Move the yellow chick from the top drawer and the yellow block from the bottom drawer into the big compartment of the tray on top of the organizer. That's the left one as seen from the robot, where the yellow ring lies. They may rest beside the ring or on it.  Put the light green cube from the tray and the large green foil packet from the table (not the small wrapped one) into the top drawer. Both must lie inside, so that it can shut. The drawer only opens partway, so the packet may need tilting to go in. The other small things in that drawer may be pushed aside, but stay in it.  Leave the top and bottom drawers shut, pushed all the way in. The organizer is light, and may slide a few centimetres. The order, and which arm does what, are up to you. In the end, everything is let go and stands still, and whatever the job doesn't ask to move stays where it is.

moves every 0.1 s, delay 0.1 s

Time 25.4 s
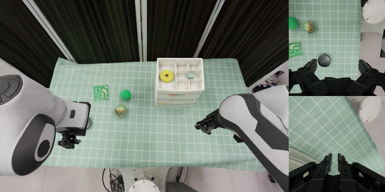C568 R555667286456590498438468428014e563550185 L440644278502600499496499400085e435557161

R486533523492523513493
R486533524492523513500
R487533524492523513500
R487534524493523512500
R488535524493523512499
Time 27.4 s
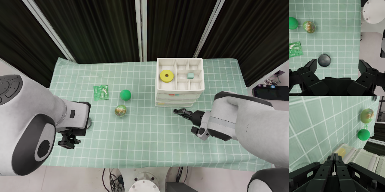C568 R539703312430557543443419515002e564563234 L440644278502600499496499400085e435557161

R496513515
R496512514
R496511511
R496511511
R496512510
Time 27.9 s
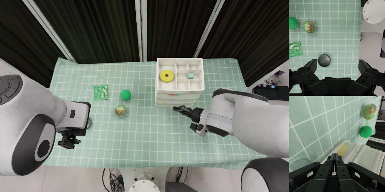C568 R539705317430557544444419515002e564566238 L440644278502600499496499400085e435557161

R496512510
R496511508
R496509505
R496508504
R495507503
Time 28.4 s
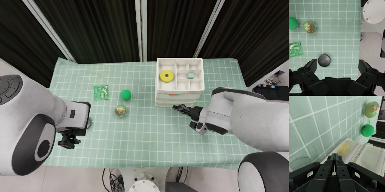C568 R539707319430557544443419515002e564567240 L440644278502600499496499400085e435557161

R495506503
R495506502
R496506502
R496506502
R496509502
R496512502
R496514502
R496515502
R496516503
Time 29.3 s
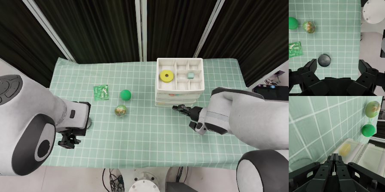C568 R539708319430557544444419516002e564568241 L440644278502600499496499400085e435557161

R496513503
R496511503
R496508503
R496507503
R496506502
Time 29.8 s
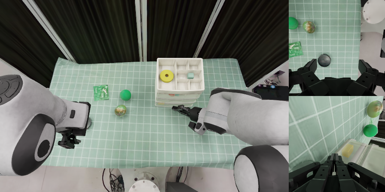C568 R539710319430557543444419517002e564569243 L440644278502600499496499400085e435557161

R496506502
R497506502
R497506502
R496506492
R496506482
R496506469
R496504459
R496500454
R497495454
R498492459
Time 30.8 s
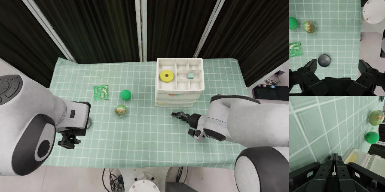C568 R538714309430558542444419517002e564569242 L440644278502600499496499400085e435557161

R499491464
R499491468
R500491471
R500492477
R500493481
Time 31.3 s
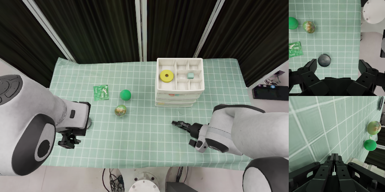C568 R537713298430558542444419517002e564565238 L440644278502600499496499400085e435557161

R500493487
R500493490
R500486490500498501499
R500479490498495500499
R501466488495490498499
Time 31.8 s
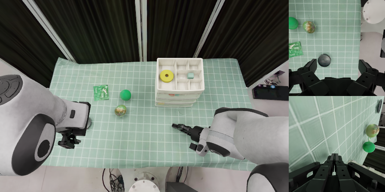C568 R537711295429557542444419516002e565563235 L440644278502600499496499400085e435557161

R502456488493486496499
R502451493491484492499
R500450498491483489499
R495463504491486483499
R491478509492489478499
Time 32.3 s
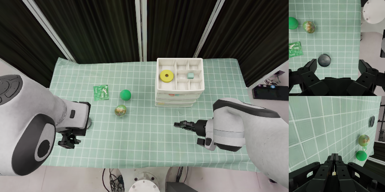C568 R537699293426563525438422511002e564557223 L440644278502600499496499400085e435557161

R485493513493491475514
R482502514493492474500
R482507516493493474522
R485508516494494476513
R490508515495496481510
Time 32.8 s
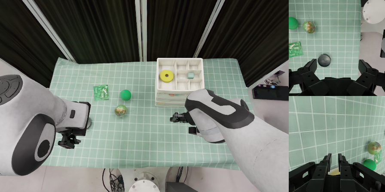C568 R533693298445583510417444507016e559554215 L440644278502600499496499400085e435557161

R493510514496497485521
R496511512496498487517
R497512511497498488514
R496511509497499490505
R495511509497499490507
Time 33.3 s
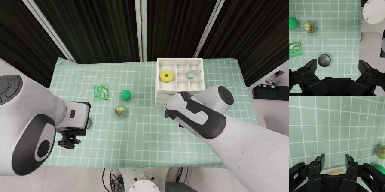C568 R530693303462593504407462503043e556555217 L440644278502600499496499400085e435557161

R495510509497499490507
R496510509498499491507
R496509508499499493500
R498509507499500494500
R500509505499500495500
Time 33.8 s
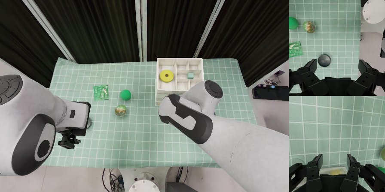C568 R528694304470595501405470502050e555555219 L440644278502600499496499400085e435557161

R501509504499500496500
R501508504499501497500
R501508503
R501507503
R501507503
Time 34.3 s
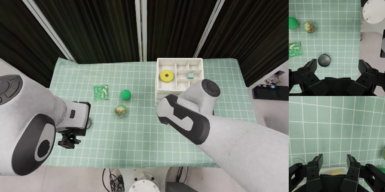C568 R528694305472596501404472502050e555556219 L440644278502600499496499400085e435557161

R501507503
R501507503
R501508502
R500507502
R500506502
R500503502
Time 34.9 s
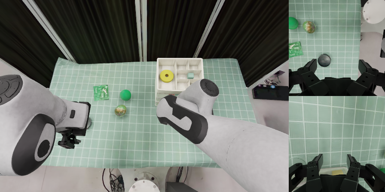C568 R528695305474596500404474502050e554556220 L440644278502600499496499400085e435557161

R500502501
hold
hold
hold
hold
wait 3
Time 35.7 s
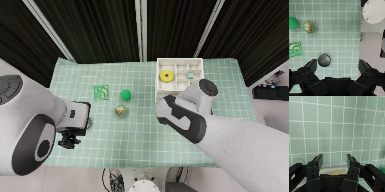C568 R528696306474597500403474502050e554556221 L440644278502600499496499400085e435557161

hold
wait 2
R503499501501500504488
R506499502502501507488
R510498503505502515465
R515498503507502521474
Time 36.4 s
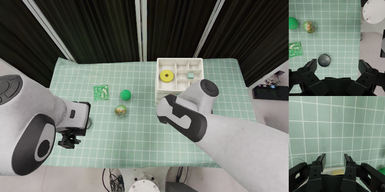C568 R528696306472596501404472504038e554556221 L440644278502600499496499400085e435557161

R520498502509502525463
R520498500509502526472
R516497500509502528481
R511497501510502528490
R507501503511506526500
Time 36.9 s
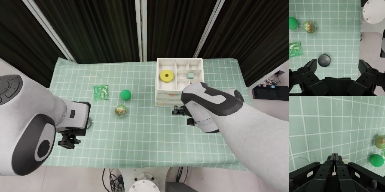C568 R536696308447584512416446506002e559557224 L440644278502600499496499400085e435557161

R505504506511510524500
R501510507511514521500
R498514507510517519499
R496514507509517516499
R496513508509516514499
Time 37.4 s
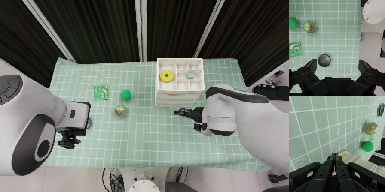C568 R539701309432567529433426513002e564561230 L440644278502600499496499400085e435557161

R496510514508512511499
R497508518507508508499
R497503518507505506499
R497500522507503505499
R497498523506502504499
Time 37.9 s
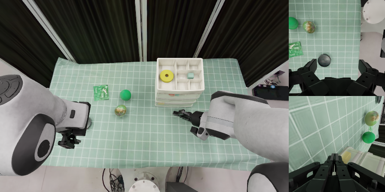C568 R539707311431560539442421519002e565565237 L440644278502600499496499400085e435557161

R497498522506501503499
R497498521506501503499
R497497519505501503499
R497498517505501503499
R497499516505501503499
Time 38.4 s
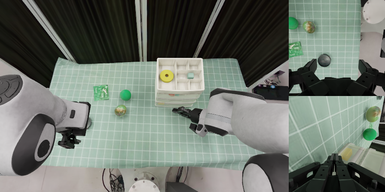C568 R539709316430560540442420518002e565567240 L440644278502600499496499400085e435557161

R497500516505501503499
R497498514505501503499
R497497512505501503499
R497495510505501503499
R497493509505501503499
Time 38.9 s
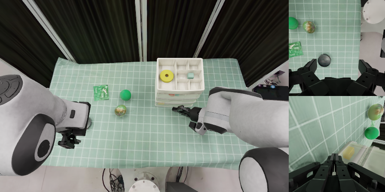C568 R539711318430560540442420518002e565569242 L440644278502600499496499400085e435557161

R497492509505501503499
R497492508505501503499
R497492508505501503499
R497492508505501503499
R497492508505501503499
R497492508505501503499
R498493507505501503499
R499495505504501502499
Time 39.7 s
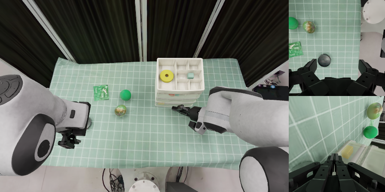C568 R538710319430558541443419517002e566569242 L440644278502600499496499400085e435557161

R500497502
hold
hold
hold
R499502500
R498505500
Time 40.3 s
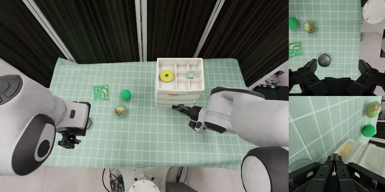C568 R538709320429556543444418516002e567569242 L440644278502600499496499400085e435557161

R498508500
R499507500
R499509500
R500509501
R500507501
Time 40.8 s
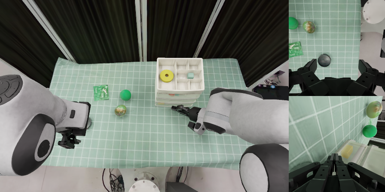C568 R538711320429556544445418515002e567570244 L440644278502600499496499400085e435557161

R500507501
R500507501
R500507501
R500507501
R500507501
R500507501
R500507501
R500507501
R500507491
R500507481
R499507469
R499506457
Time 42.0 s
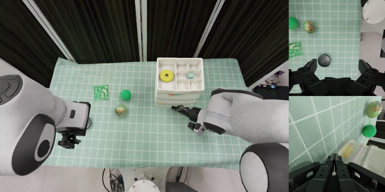C568 R538711319429554545445417514002e567570243 L440644278502600499496499400085e435557161

R499506447
R499505441497500498499
R499505443496500498499
R499505447496500498499
R499504453497499498499
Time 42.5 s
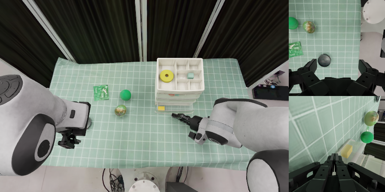C568 R537711308429553546446417514002e568568240 L440644278502600499496499400085e435557161

R499503458497499498499
R499500466
R499498473
R500497478
R500496481
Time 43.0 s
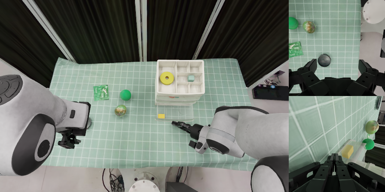C568 R537713298429555544446418515002e568566238 L440644278502600499496499400085e435557161

R500488482497497498499
R500480482496494498499
R501467481493489496499
R502457480490485494499
R502451487489483490499
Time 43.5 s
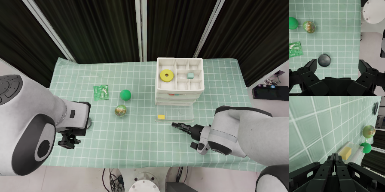C568 R536710296427555541445418513002e568564235 L440644278502600499496499400085e435557161

R501447495489482486499
R497459501490486480499
R492472507491489476499
R487486511492492473514
R485495512492493472500
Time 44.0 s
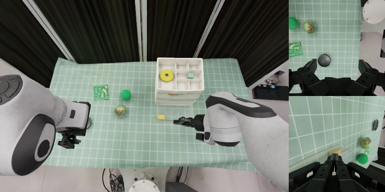C568 R536696296430569519431428509002e564556220 L440644278502600499496499400085e435557161

R487499515493494472522
R489500516495495475513
R494500515497497480510
R496501514497498483521
R499502513498499485517
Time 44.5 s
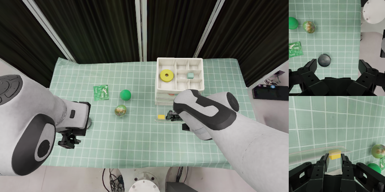C568 R530695300452588506413452505026e558555218 L440644278502600499496499400085e435557161

R499503513498499486514
R499502512499500488505
R498501512499500488507
R498501512499500488507
R498500511500501490508
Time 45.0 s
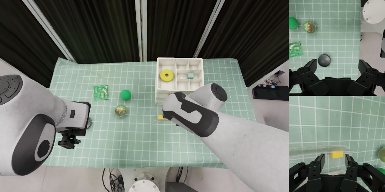C568 R528696303465594500406465502046e556556220 L440644278502600499496499400085e435557161

R499500511501501491500
R500500509501501493500
R502499508501501494500
R503499507502502495500
R503498506502502496500
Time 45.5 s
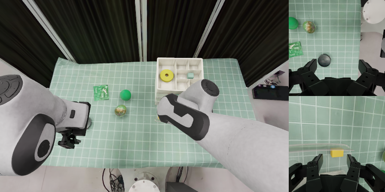C568 R527696304471596498404471501050e555557222 L440644278502600499496499400085e435557161

R503498506502502496500
R502498506502502496500
R502498506502502496500
R502498505502502496500
R502498505502502497500
R502497505502502497500
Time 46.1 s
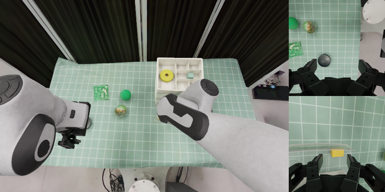C568 R527697305471596498404471501050e555557222 L440644278502600499496499400085e435557161

R503497505502502497500
R502497505502502497500
R502497505502502497500
R502497505502502497500
R502497505502502497500
R502497505502502497500
R502498504502501497500
R501498503
R501498501
hold
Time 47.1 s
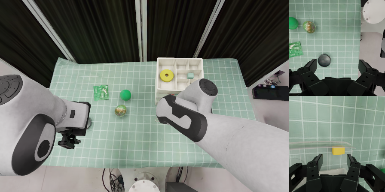C568 R527696306473596500404473502050e555557222 L440644278502600499496499400085e435557161

hold
hold
hold
hold
hold
hold
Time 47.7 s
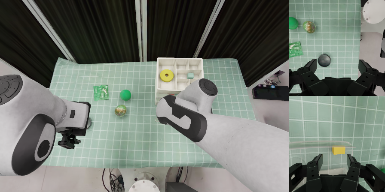C568 R528696306474597500403474502050e555557222 L440644278502600499496499400085e435557161

R499508500
R499517501500501499500
R498525501
R498531501
R497530501499500499500
R497527502
